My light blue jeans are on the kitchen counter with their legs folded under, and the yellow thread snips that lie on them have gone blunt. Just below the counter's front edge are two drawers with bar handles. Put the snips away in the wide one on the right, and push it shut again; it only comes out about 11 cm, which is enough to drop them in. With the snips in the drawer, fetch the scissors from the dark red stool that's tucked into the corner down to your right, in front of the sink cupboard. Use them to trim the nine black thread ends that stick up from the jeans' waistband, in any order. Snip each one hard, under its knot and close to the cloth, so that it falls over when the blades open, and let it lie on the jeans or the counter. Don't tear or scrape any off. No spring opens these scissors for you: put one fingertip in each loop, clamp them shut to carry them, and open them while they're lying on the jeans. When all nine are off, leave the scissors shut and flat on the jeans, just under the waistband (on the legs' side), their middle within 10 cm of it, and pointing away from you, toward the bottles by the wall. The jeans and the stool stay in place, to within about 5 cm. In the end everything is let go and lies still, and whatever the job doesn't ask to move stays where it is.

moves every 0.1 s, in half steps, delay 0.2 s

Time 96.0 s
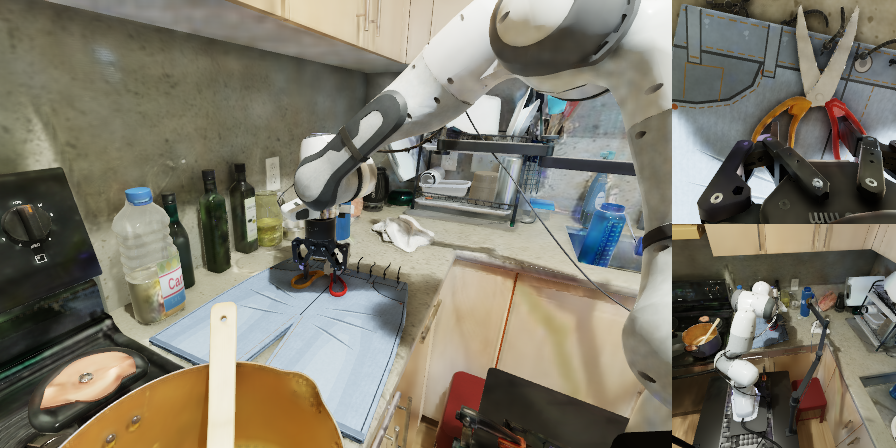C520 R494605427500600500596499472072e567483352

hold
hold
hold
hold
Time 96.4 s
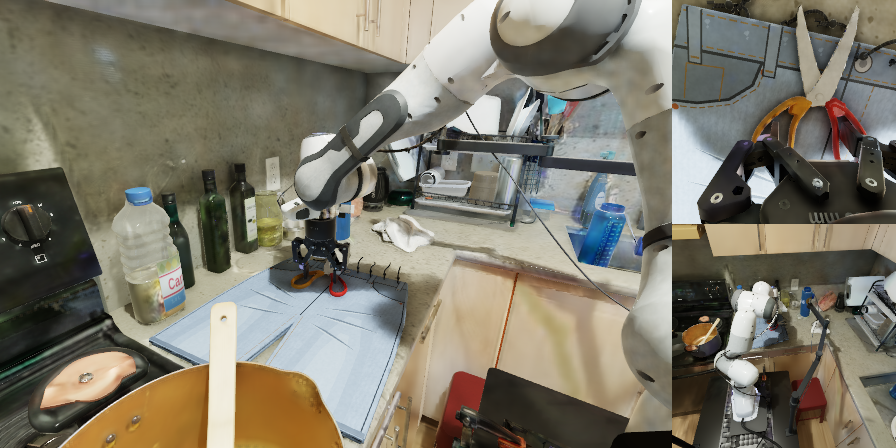C520 R494605427500600499596500472072e567483352

hold
hold
R498500497500500500484
R497498492500500500484
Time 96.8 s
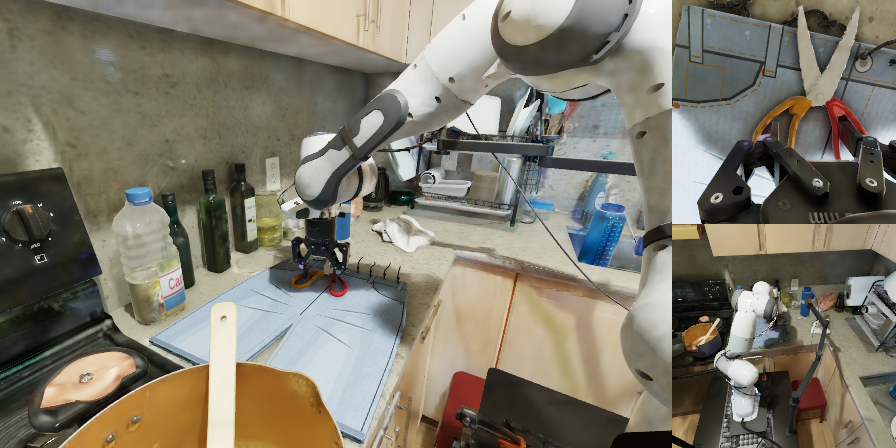C520 R493605427500600499596500472072e568483352

R498498494500500500471
R499498493500500500481
R501496494502500499460
R502496496502500499460
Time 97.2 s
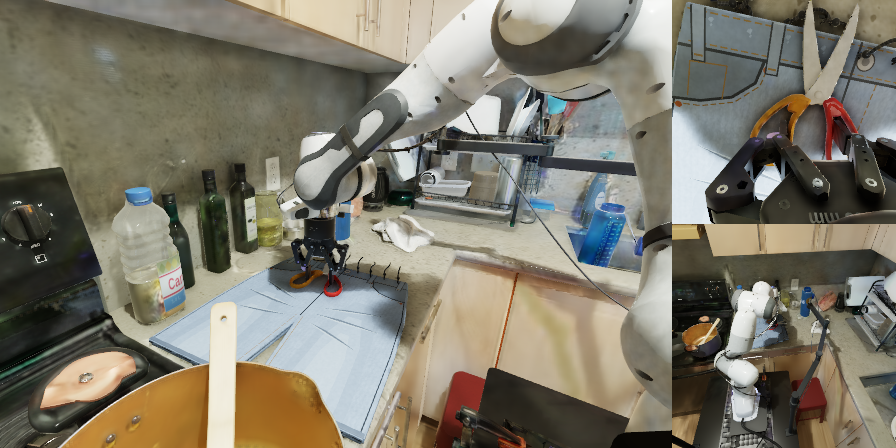C520 R493605427499600499596500473052e568483352

R502498496502500499461
R505498496502500499471
R505498496502500499474
R505498496502500499474
